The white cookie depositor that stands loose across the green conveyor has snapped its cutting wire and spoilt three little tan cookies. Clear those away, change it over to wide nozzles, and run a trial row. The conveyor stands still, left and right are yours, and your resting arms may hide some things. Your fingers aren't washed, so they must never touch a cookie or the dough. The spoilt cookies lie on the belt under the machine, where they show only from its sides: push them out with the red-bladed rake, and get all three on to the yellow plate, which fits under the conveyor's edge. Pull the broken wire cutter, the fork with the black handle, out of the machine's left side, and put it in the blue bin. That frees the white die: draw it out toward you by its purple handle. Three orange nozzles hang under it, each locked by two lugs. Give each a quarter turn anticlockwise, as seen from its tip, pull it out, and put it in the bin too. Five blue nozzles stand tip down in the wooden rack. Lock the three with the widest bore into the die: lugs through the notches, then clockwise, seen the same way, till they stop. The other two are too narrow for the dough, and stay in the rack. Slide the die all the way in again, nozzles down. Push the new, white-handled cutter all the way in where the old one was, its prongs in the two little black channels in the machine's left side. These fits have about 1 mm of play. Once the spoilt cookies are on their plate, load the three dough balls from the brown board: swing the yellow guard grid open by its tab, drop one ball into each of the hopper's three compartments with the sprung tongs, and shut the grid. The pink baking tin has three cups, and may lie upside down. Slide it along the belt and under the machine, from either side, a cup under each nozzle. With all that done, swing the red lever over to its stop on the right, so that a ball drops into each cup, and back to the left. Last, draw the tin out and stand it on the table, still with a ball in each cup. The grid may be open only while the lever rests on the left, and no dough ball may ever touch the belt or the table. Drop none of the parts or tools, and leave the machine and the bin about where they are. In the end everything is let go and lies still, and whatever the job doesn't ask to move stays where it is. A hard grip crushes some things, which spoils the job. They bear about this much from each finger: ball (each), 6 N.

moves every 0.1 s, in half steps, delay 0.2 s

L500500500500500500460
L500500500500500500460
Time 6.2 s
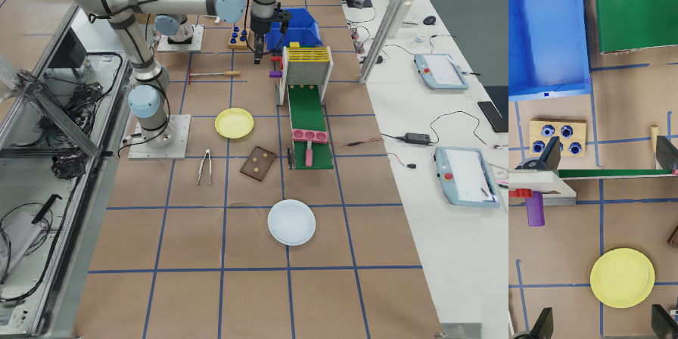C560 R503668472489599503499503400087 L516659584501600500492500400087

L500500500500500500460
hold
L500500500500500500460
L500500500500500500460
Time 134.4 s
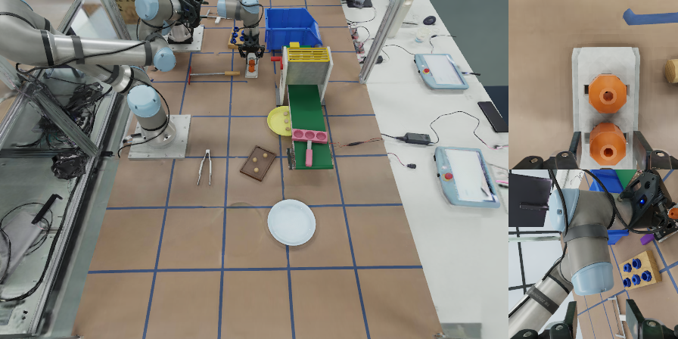C560 R450657538551544574475590464048 L498742558500600500400500506051

L502498500500500500460
hold
L502500500500500500460
L502500500500500500467
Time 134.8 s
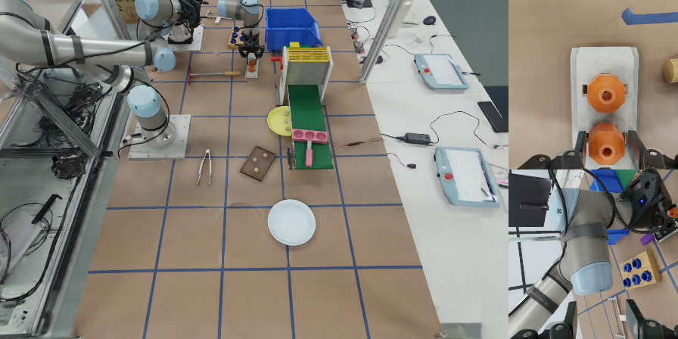C560 R450657538551544574475590464048 L498742558500600500400500506037

L502500500500454500467
L500500500500408500467
L500500500500364500490
L500502500500336500490
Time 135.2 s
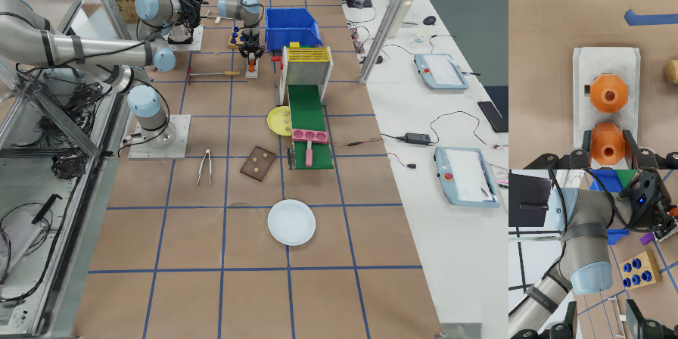C560 R450657538551544574475590464048 L498742558500600500400500500032

L500502500500320500490
L500502500500314500490
L498502502500308502490
L498502502500302502490
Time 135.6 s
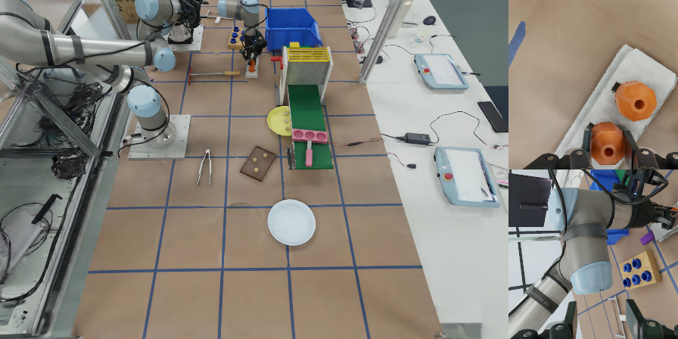C560 R450657538551544574475590464048 L498742557500600500418500443032

L498502502500342502490
L498502502500384502490
L498502502500424502490
L498502500500458500490
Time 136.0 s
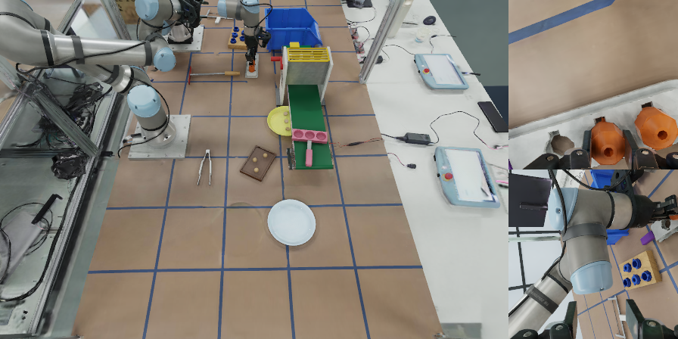C560 R450657538551544574475590464048 L498742558500600500473500404032

L498492500500480500490
L498484500500490500490
L498474500
L498468500
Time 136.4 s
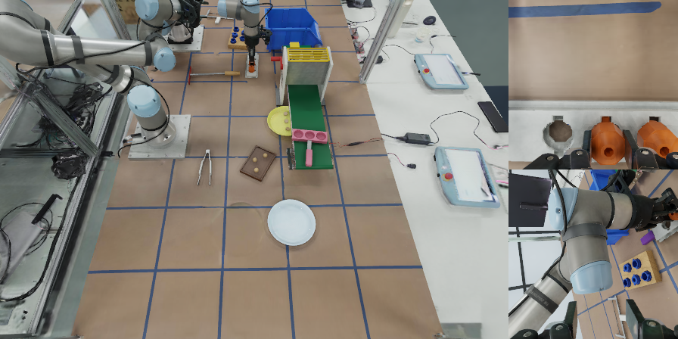C560 R450657538551544574475590464048 L498742558500600500497500400032

L500464500
L500464500
L500462500
L500462500
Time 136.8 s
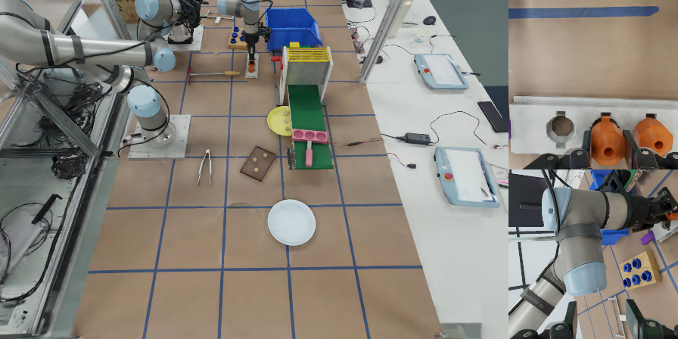C560 R450657538551544574475590464048 L498738558500600500499500400032

L498472500
L498480500
L498488500
L498494500
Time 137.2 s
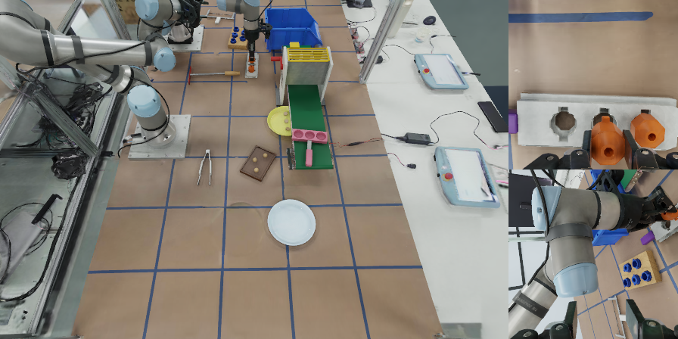C560 R450657538551544574475590464048 L498734558500600500499500400032

hold
hold
hold
hold
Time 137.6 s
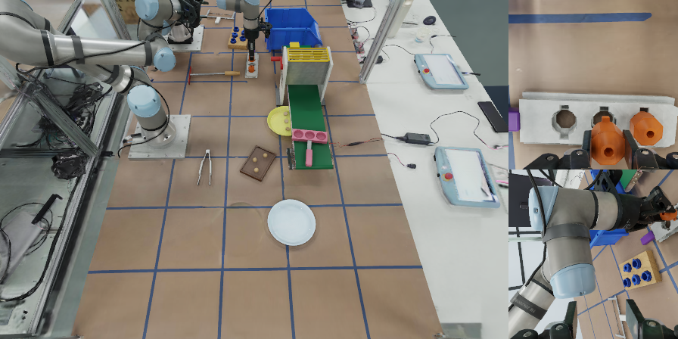C560 R450657538551544574475590464048 L498733558500600500499500400032

hold
L506494504500502500490
L524478518500506498490
L549452539498514496490
L577420567498522494490
L600390594496530492490
L612362618498536490490
L614344640498538486490
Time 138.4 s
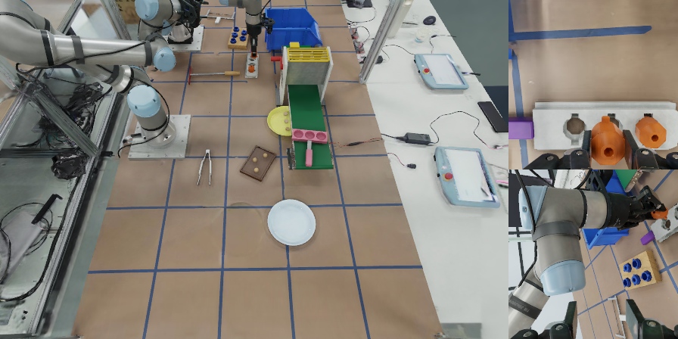C560 R450657538551544574475590464048 L503728562501600499494499400032

L607332652500540486490
L593332656500540486490
L577340649502538486490
L556362631502532488490
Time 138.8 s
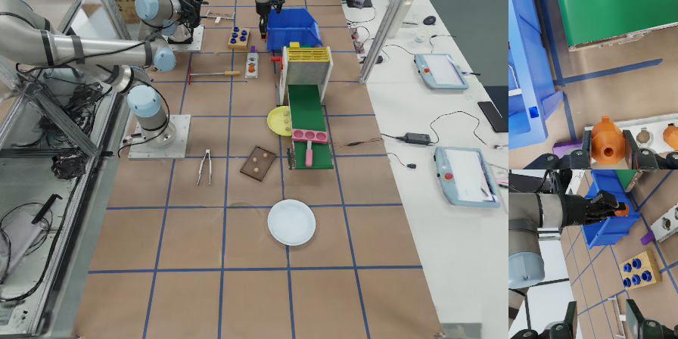C560 R450657538551544574475590464048 L516710577506600497479499402032

L540394601502524490490
L523430568502516494490
L513460540500508496490
L506478522
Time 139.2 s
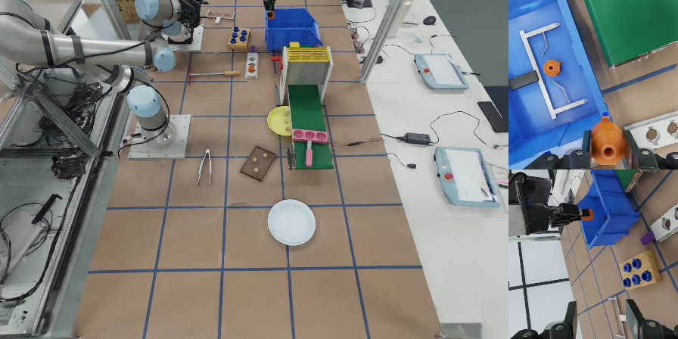C560 R450657538551544574475590464048 L524695591510599497466500406032

L504490510
L504494506
L502498504
hold
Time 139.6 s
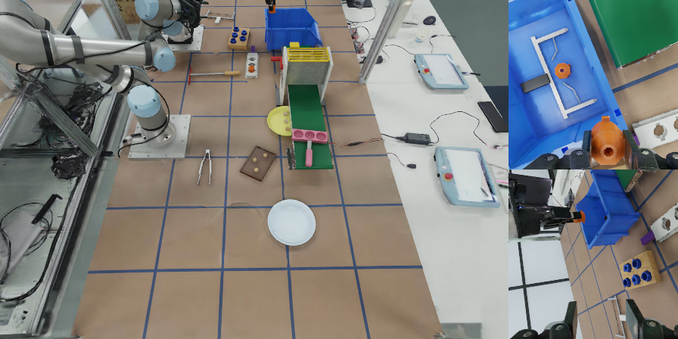C560 R450657538551544574475590464048 L525690596511599497463501407032

hold
hold
hold
hold
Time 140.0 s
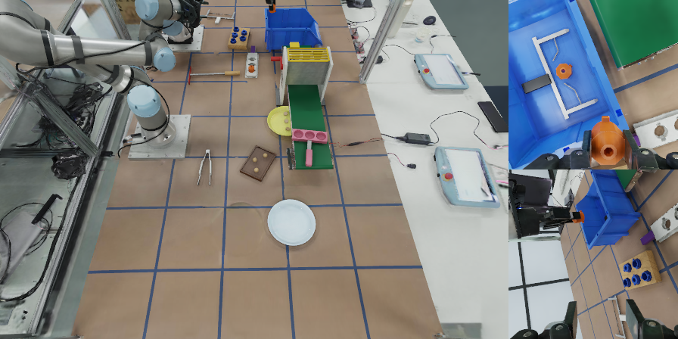C560 R450657538551544574475590464048 L525690597511599496463501407032

L512526506502504502490
L540594525504508506490
L569684549506516512490
L581764571508522518490
L565730561506518516490
L551744563506520516490
L531706553504516514490
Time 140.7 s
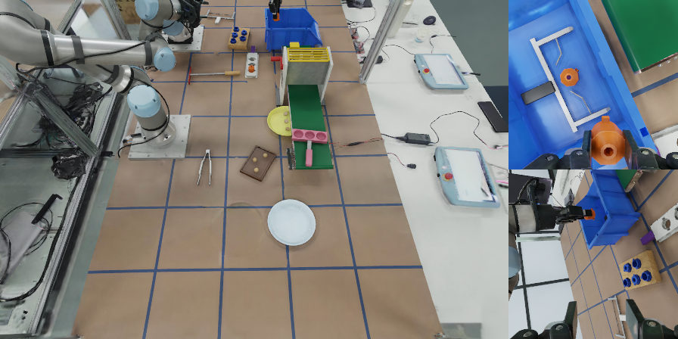C560 R450657538551544574475590464048 L533707601508600498458501409032

L517652538504512510490
L506600526502508508490
L502556514
L500530506
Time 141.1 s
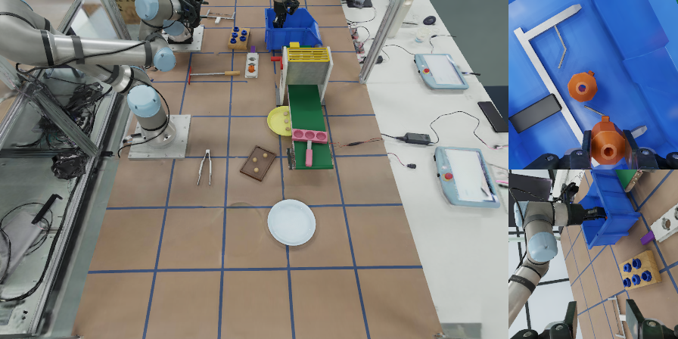C560 R450657538551544574475590464048 L538731608502600500451501413032

L498516504
L498508502
L500504502
hold
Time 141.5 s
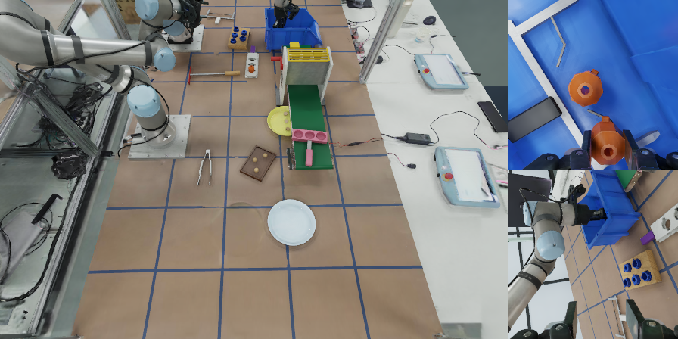C560 R450657538551544574475590464048 L538736609501600500450500413032

hold
hold
hold
L500498498500498498519
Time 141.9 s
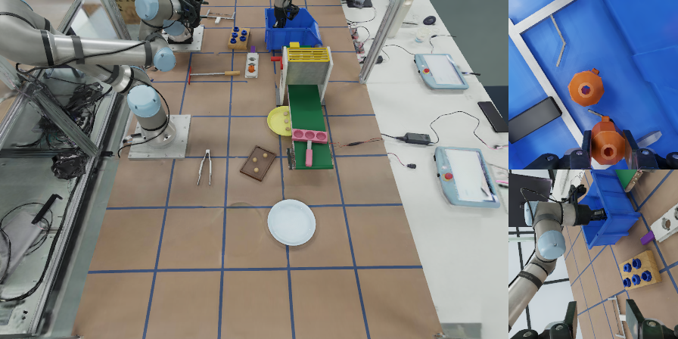C560 R450657538551544574475590464048 L538737609500600500450500413032

L500498498500498500519
L500498498500498500519
L498498498500500500519
L498498500500500500519
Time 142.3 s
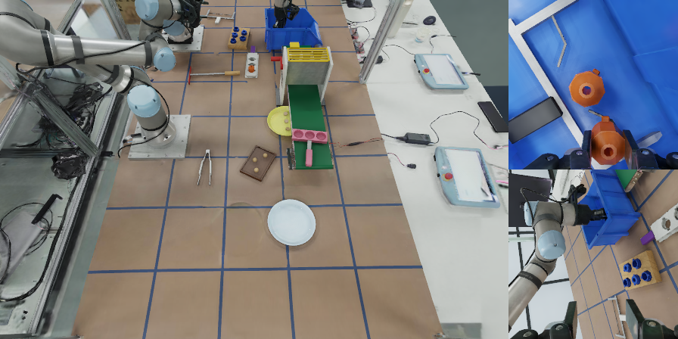C560 R450657538551544574475590464048 L538737609500600500451500413032

L498498500500500500505
hold
hold
L498454492500508498500
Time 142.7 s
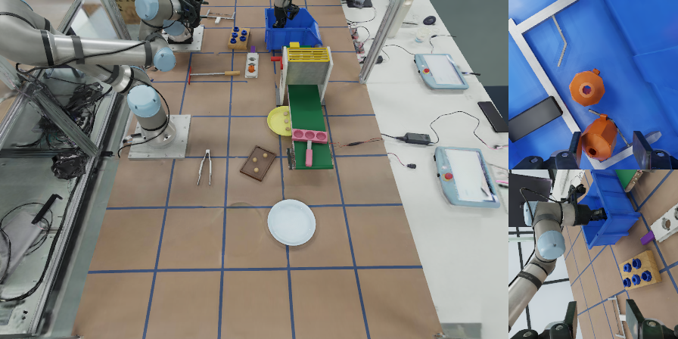C560 R450657538551544574475590464048 L538737609500600500451500413051

L486352476502522492500
L463254459502536486500
L465274463502532488500
L455282463502530488500
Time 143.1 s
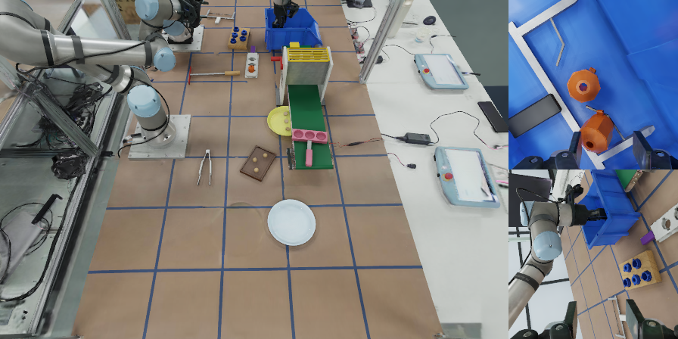C560 R450657538551544574475590464048 L537730608501600500448501415051

L466352475502520492500
L476406482502514494500
L488446490500508496500
L494474496
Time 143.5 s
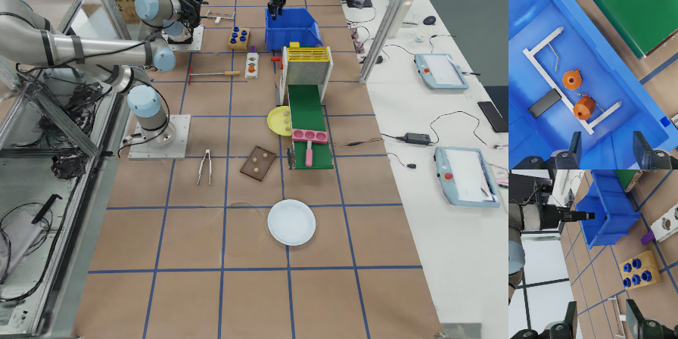C560 R450657538551544574475590464048 L533706604506600501438504421051

L498486498
L500494500
L502496500
hold
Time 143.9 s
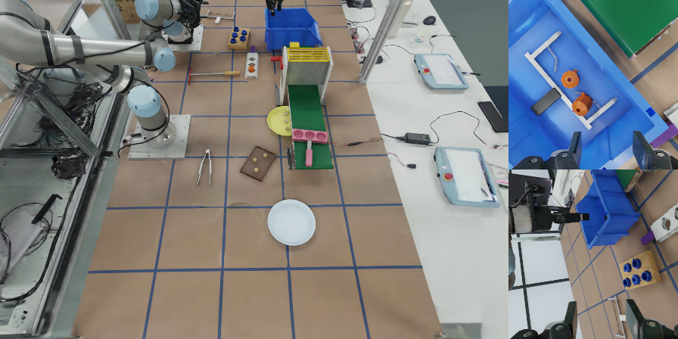C560 R450657538551544574475590464048 L531700603507600501436505424051

hold
L494514472502510502500
L470548398502542504500
L427592303504582508500
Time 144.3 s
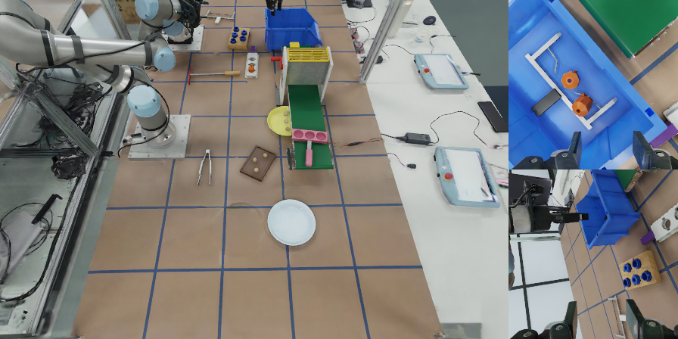C560 R450657538551544574475590464048 L531699603508600500436505424051

L429588315504578508500
L382618256504606510500
L401592314502582508500
L358610282504602508500
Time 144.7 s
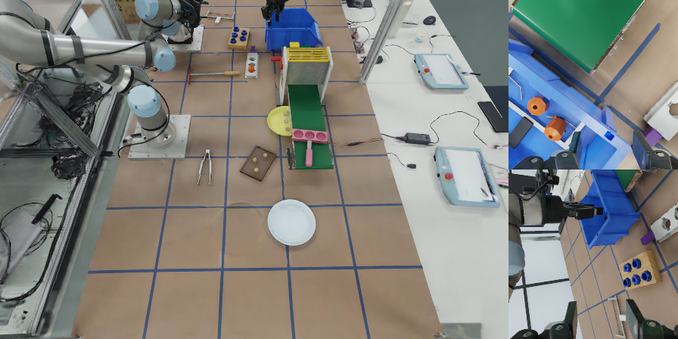C560 R450657538551544574475590464048 L526707586506600500419505442051

L385584338502578506500
L361592328502588506500
L372580356502576506500
L400562394502558506500
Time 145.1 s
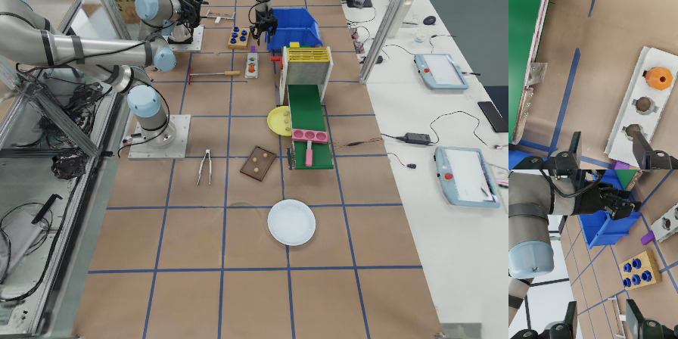C560 R450657538551544574475590464048 L512718561503600499403502476051

L431542433502538504500
L459524465502522502500
L478514482502510502500
L488510492
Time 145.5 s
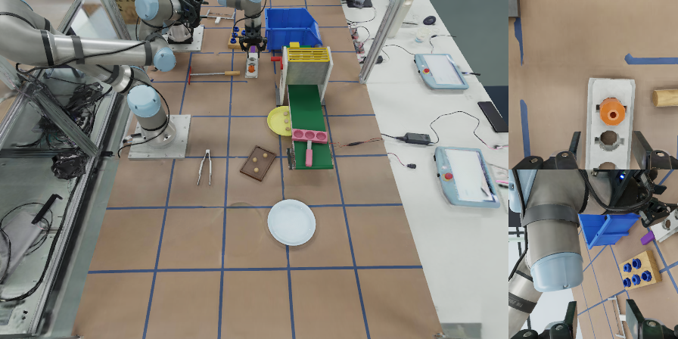C560 R450657538551544574475590464048 L500725547501600500400501502051

L494506496
L496506500
L498504500
hold
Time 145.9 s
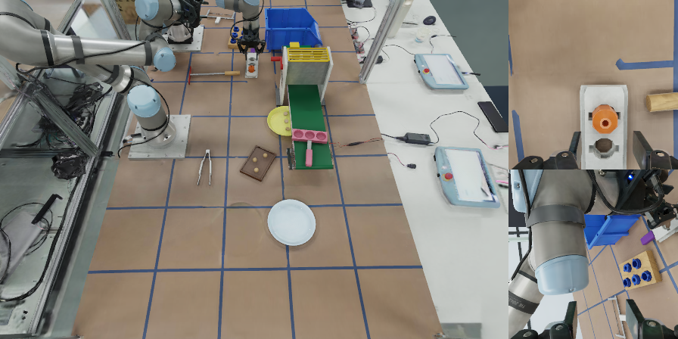C560 R450657538551544574475590464048 L498727546500600500400500505051

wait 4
L502530500
L502588498
L500618498
L500604498
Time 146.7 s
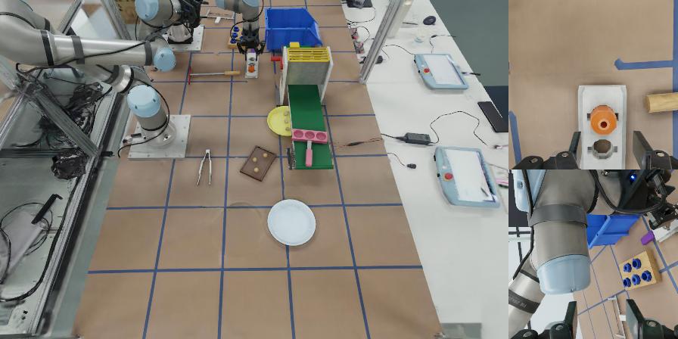C560 R450657538551544574475590464048 L497728546500600501400500505051

L498574498
L498542498
L498520498
L500510498
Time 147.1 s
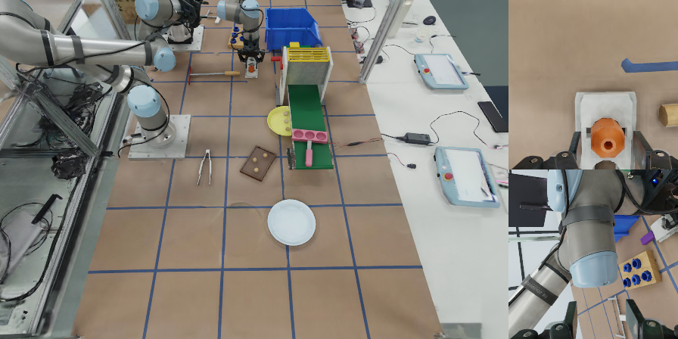C560 R450657538551544574475590464048 L497739545500600501400500505051

hold
hold
hold
L500496500
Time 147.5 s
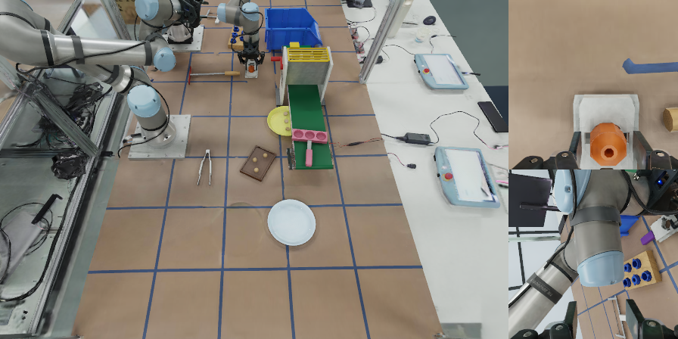C560 R450657538551544574475590464048 L497742545500600501400500505051

L500496500
L500496500
L500496500
L500496500
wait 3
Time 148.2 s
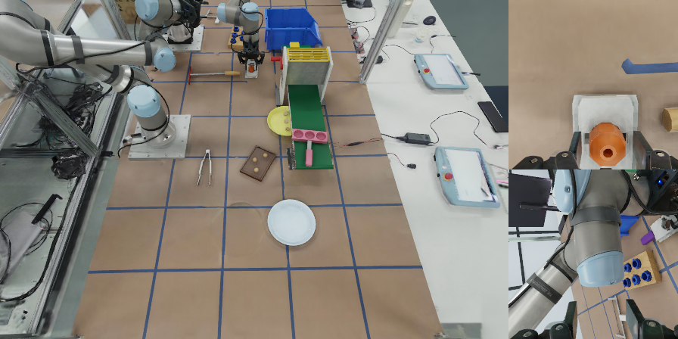C560 R450657538551544574475590464048 L497742545500600501400500505051

hold
hold
L500500500498500500460
L500500500498500500460
L500500500498500500460
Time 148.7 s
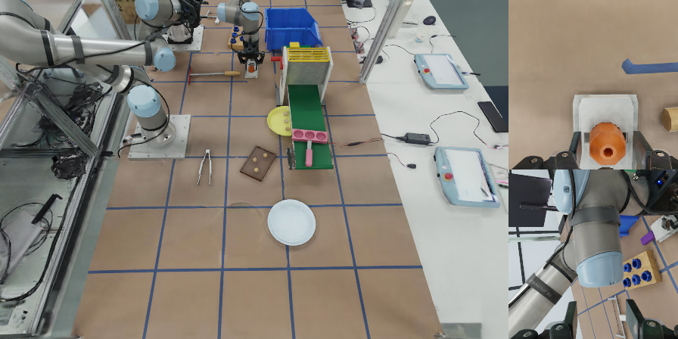C560 R450657538551544574475590464048 L497742545500600500400500505051

hold
L500502502500500500460
L500500502500500500467
L500502502502454500467
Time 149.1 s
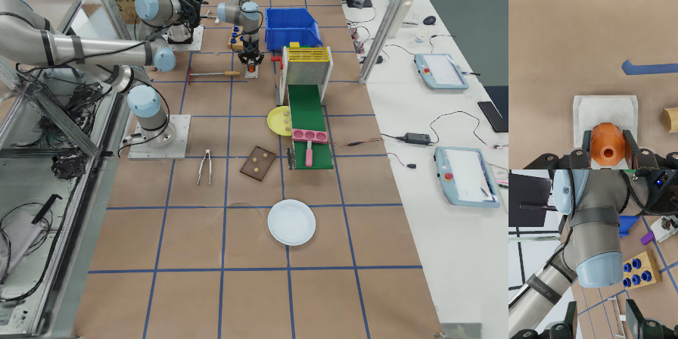C560 R450657538551544574475590464048 L497742545500600500400500505032

L500502502502408500467
L500502502502364500490
L500502500500336502490
L500502500500320500490
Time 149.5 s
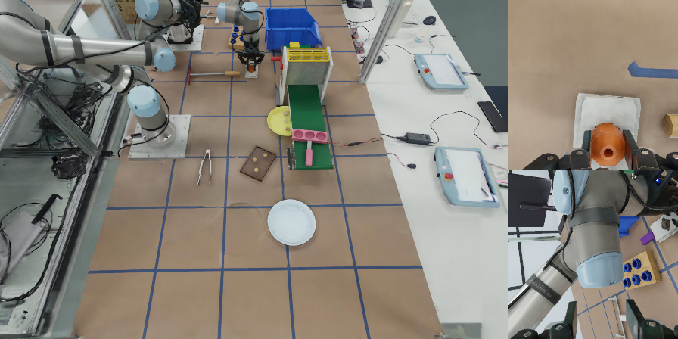C560 R450657538551544574475590464048 L497742545500600500400500496032

L500502500500314500490
L500502500500308500490
L498502500500302502490
L498502500500342502490
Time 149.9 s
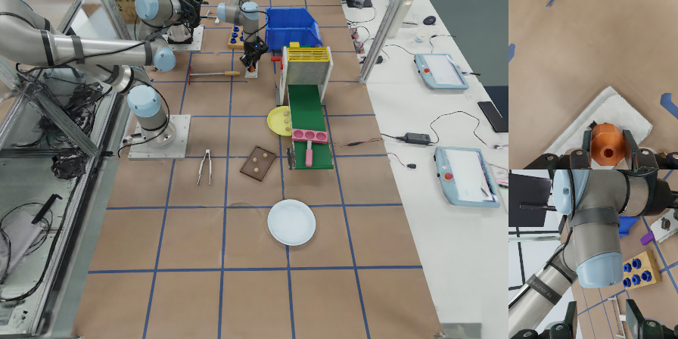C560 R450657538551544574475590464048 L498742545500600500429500429032

L498502500500384502490
L498502498500424502490
L498502498500458502490
L498500498500480502490
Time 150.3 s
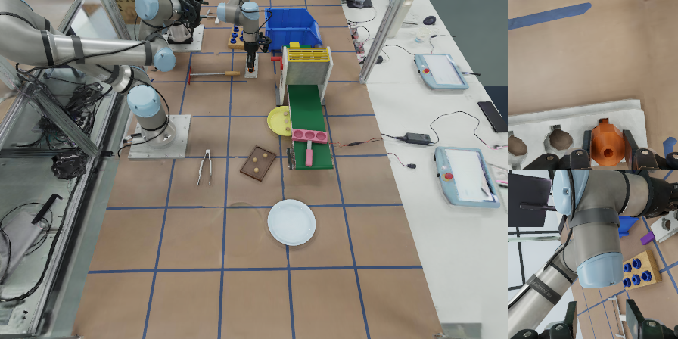C560 R450657538551544574475590464048 L498742546500600500486500401032

L498500498500490500490
L498492498
L498484498
L498474498
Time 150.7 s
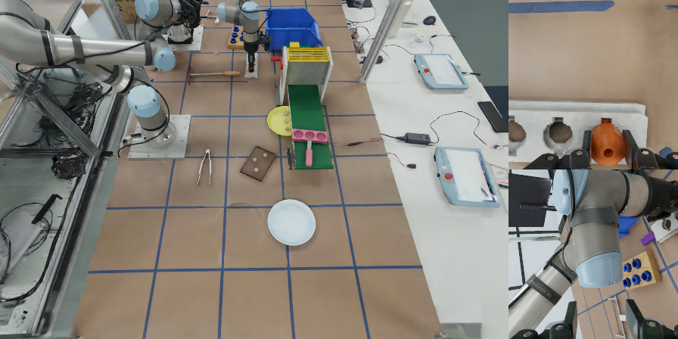C560 R450657538551544574475590464048 L498742546500600500499500400032

L498468498
L500464498
L502462498
L502462498
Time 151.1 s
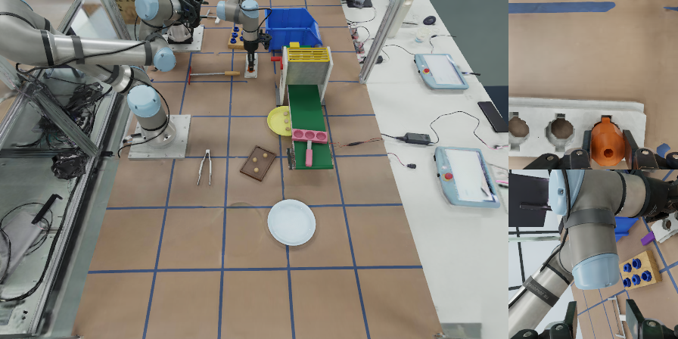C560 R450657538551544574475590464048 L497739546500600500499500400032

L500460498
L500470498
L500478498
L500488498
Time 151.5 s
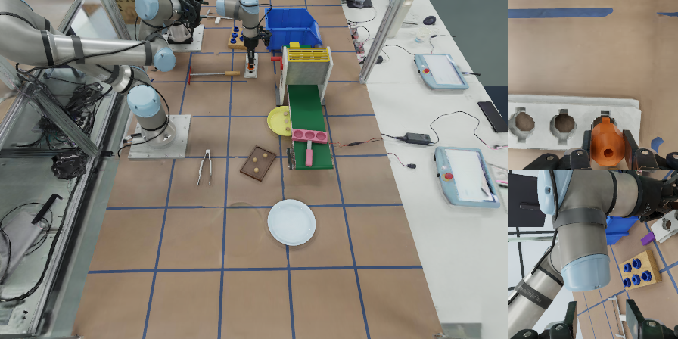C560 R450657538551544574475590464048 L497735546500600500499500400032

L500492498
L500496498
hold
hold
